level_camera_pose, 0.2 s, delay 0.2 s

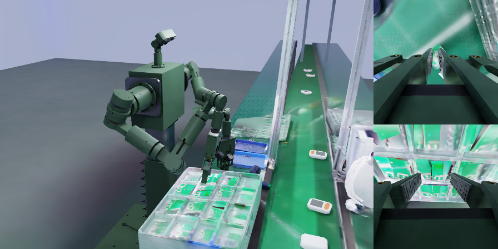R 83 715 1302, -15 99 4, -28 0 -96, 64. L 197 869 1596, 0 100 0, -82 0 -57, 12. Base. Head 0 51. Camera 901, 0 34 94, 100 0 0
R521679576485599504472500404064 L549717649500600500418500443012 B500500500 E500500

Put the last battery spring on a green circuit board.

R521679576485599504472500404063 L552708653500600500420500440014
